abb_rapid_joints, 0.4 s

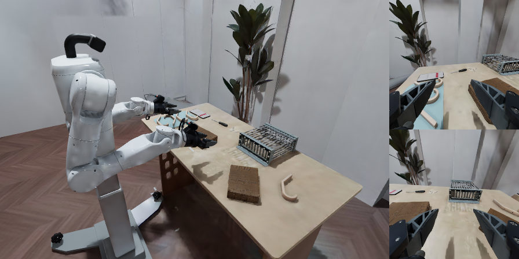R joints -113 -86 91 -124 0 28 2, 454 -207 142, 95 4 -30, 6 -100 6, 78. L joints 108 -86 -92 -117 -2 20 -7, 479 196 148, 97 -11 -21, -12 -99 -1, 77. Camera -51 -930 688, 44 75 -49, 86 -51 0
T_ROB_R: MoveAbsJ [-113.0,-85.8,90.6,-123.6,0.3,28.3,2.3], vmax, fine, tool0;
T_ROB_R: g_MoveTo 77.5;
T_ROB_L: MoveAbsJ [108.3,-85.6,-91.8,-117.2,-2.0,20.3,-7.1], vmax, fine, tool0;
T_ROB_L: g_MoveTo 76.9;

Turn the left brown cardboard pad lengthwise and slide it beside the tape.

T_ROB_R: MoveAbsJ [-95.5,-82.1,87.9,-119.3,1.8,56.7,7.5], vmax, fine, tool0;
T_ROB_R: g_MoveTo 35.0;
T_ROB_L: MoveAbsJ [94.5,-71.8,-90.5,-119.2,-5.9,55.2,-19.9], vmax, fine, tool0;
T_ROB_L: g_MoveTo 37.1;
